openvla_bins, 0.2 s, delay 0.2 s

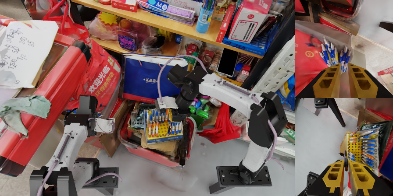R 102 81 902, -34 67 66, -19 -73 65, 8. L -245 116 957, -15 14 98, -6 99 -16, 13. Camera 959, 0 -49 -87

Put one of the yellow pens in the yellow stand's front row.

126 127 133 129 130 127 0 129 123 139 131 134 131 34
